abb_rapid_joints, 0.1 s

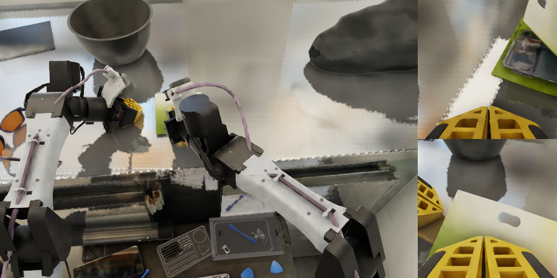R joints 40 126 118 -12 14 4, 522 76 282, 85 41 -34, 43 -90 0, 0. L joints -1 137 142 -57 52 44, 560 171 246, 37 -79 -49, -90 -44 2, 0. Camera 9 26 865, 59 -3 -81, -6 -100 0
T_ROB_R: MoveAbsJ [39.8,125.9,117.5,-11.8,13.9,4.4], vmax, fine, tool0;
T_ROB_R: g_MoveTo 0.0;
T_ROB_L: MoveAbsJ [-0.7,137.4,142.2,-57.0,52.2,43.5], vmax, fine, tool0;
T_ROB_L: g_MoveTo 0.0;

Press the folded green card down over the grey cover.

T_ROB_R: MoveAbsJ [39.4,126.4,116.4,-9.9,12.6,4.0], vmax, fine, tool0;
T_ROB_L: MoveAbsJ [0.7,133.9,142.2,-55.5,53.8,43.5], vmax, fine, tool0;
